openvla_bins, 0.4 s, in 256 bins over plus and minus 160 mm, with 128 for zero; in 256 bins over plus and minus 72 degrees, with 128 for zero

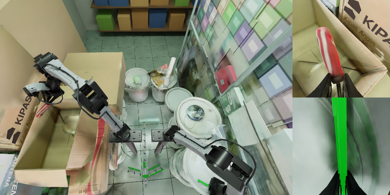R 406 564 800, -2 48 88, -46 78 -43, 9. L -504 19 647, -51 80 33, -78 -59 22, 18. Camera 994, 1 -49 -87

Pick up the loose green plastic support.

129 111 96 128 128 128 0 123 211 145 126 121 105 0
